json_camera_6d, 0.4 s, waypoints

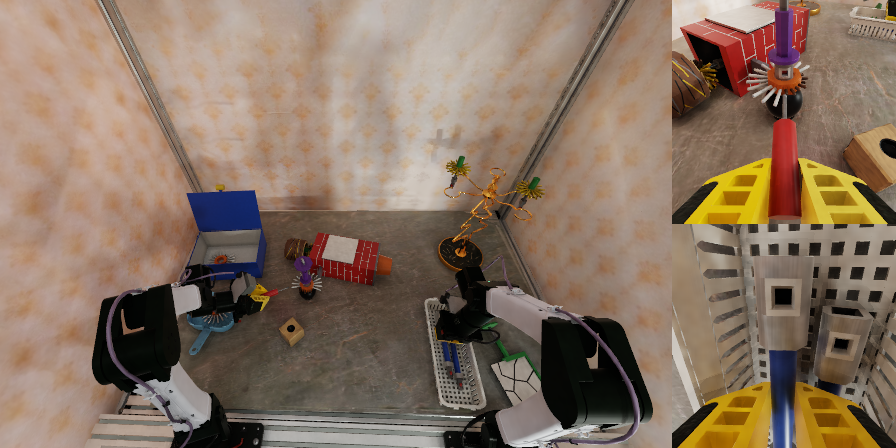R 298 311 792, -23 66 72, 97 21 12, 14. L -205 206 827, 86 -1 52, 39 66 -64, 15. Camera 823, -1 -69 -72
{"right": {"position": [0.298, 0.311, 0.792], "rotation": [0.069, -0.722, 0.688, 0.971, 0.206, 0.119], "gripper": 0.014}, "left": {"position": [-0.205, 0.206, 0.827], "rotation": [0.333, -0.750, -0.571, 0.394, 0.661, -0.639], "gripper": 0.015}}

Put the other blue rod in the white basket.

{"right": {"position": [0.298, 0.311, 0.792], "rotation": [0.069, -0.722, 0.688, 0.971, 0.206, 0.119], "gripper": 0.029}, "left": {"position": [-0.205, 0.206, 0.827], "rotation": [0.333, -0.750, -0.571, 0.394, 0.661, -0.639], "gripper": 0.000}}
